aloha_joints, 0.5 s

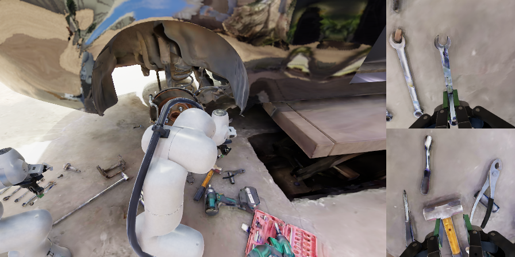R joints -16 10 -8 -124 -1 143 13, 547 -517 169, 13 -10 -99, -57 -82 1, 38. L joints 21 -1 18 -157 3 156 56, 306 515 60, -2 1 -100, -32 -95 0, 9. Camera -244 -368 980, 79 2 -61, 2 -100 0
[0.368, -0.020, 0.314, -2.746, 0.053, 2.718, 0.977, 0.11, -0.275, 0.168, -0.136, -2.163, -0.024, 2.498, 0.230, 0.43]

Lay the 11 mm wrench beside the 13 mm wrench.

[0.368, 0.110, 0.295, -2.731, -0.062, 2.829, 1.067, 0.00, -0.275, 0.167, -0.135, -2.163, -0.024, 2.498, 0.230, 0.43]
